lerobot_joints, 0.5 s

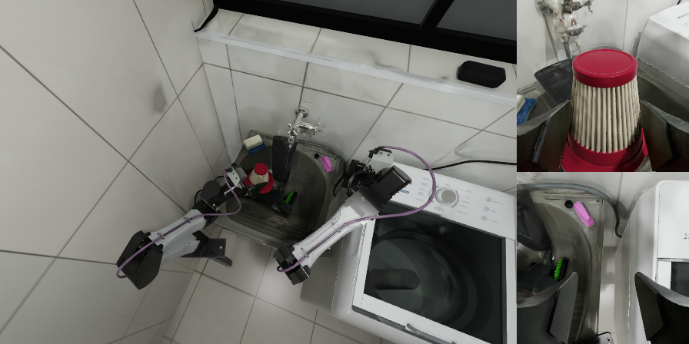R joints -54 53 71 -58 -31 -22, 196 -369 290, 80 -23 -55, -29 -96 -1, 64. L joints -37 57 19 44 19 -2, 239 -22 221, 55 -83 9, -83 -55 0, 74. Camera -128 -37 970, 46 2 -89, 1 -100 -2
{"right_j1.pos": -53.8, "right_j2.pos": 52.8, "right_j3.pos": 71.0, "right_j4.pos": -57.8, "right_j5.pos": -30.8, "right_j6.pos": -21.7, "right_grip.pos": 74, "left_j1.pos": -36.8, "left_j2.pos": 57.0, "left_j3.pos": 19.0, "left_j4.pos": 43.8, "left_j5.pos": 19.5, "left_j6.pos": -1.8, "left_grip.pos": 85}

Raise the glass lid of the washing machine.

{"right_j1.pos": -66.8, "right_j2.pos": 51.1, "right_j3.pos": 66.1, "right_j4.pos": -50.7, "right_j5.pos": -23.3, "right_j6.pos": -15.8, "right_grip.pos": 68, "left_j1.pos": -31.5, "left_j2.pos": 46.6, "left_j3.pos": 17.9, "left_j4.pos": 27.5, "left_j5.pos": 18.9, "left_j6.pos": 0.2, "left_grip.pos": 46}
